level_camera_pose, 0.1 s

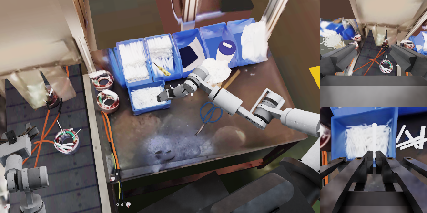R 6 1427 660, -33 91 26, 92 25 28, 4. L -536 1119 388, -35 65 68, 90 3 44, 74. Base. Camera 1506, 0 92 40, 100 0 0
R502857415467591526592525528004 L366780347465565568590503544074 B500500500

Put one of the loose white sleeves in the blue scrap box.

R501860415467591526592525528001
